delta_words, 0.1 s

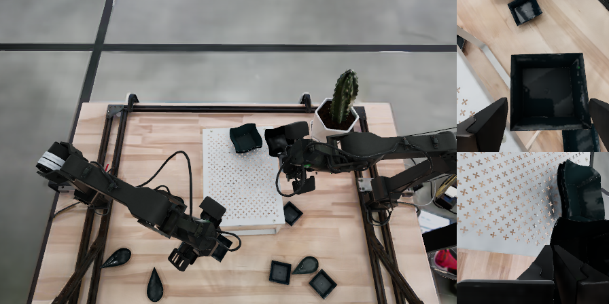R 150 801 368, -52 75 41, -16 -56 81, 1. L -46 856 140, 47 88 -12, -56 19 -81, 60. Camera 1040, 0 90 43, 100 0 0

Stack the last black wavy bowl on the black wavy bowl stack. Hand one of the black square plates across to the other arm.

R left 12 up 7 away 4 tipnear 1 close 1 L right 4 up 6 away 10 ccw 2 close 11
